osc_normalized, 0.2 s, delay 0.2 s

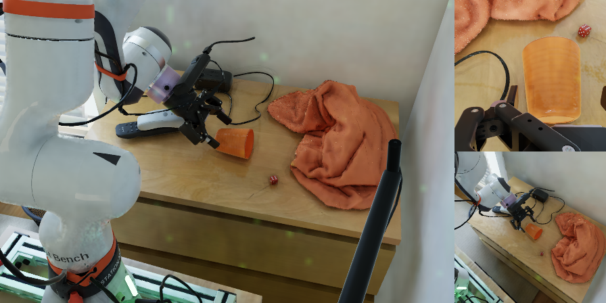R 464 -105 53, -1 -80 -60, -100 2 -1, 88. Camera -369 -380 876, 67 22 -71, 30 -95 0

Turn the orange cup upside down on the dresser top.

[-0.001, -0.009, -0.006, 0.000, 0.000, 0.000, -1.00]
